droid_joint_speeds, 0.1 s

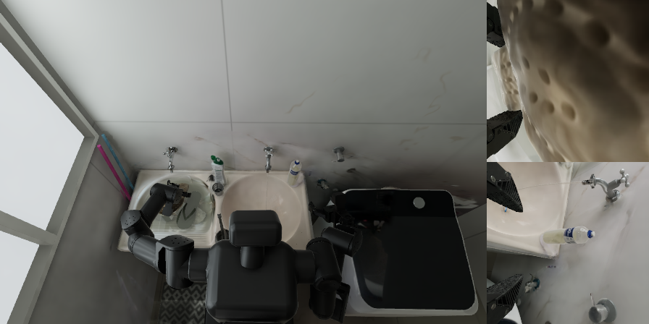R joints 20 -8 -27 -152 16 72 57, 371 -334 206, 77 22 -60, 25 -97 -3, 95. L joints -40 52 -57 -71 -119 -44 -6, 514 421 -52, 43 4 -90, 22 97 14, 81. Camera -146 13 1398, 52 2 -86, 2 -100 -1

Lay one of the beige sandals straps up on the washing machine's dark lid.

[0.00, 0.00, 0.00, 0.00, 0.00, 0.00, 0.00, 0.00, 0.16, 0.60, 0.29, -0.91, 0.59, -0.30, -0.43, 0.57]
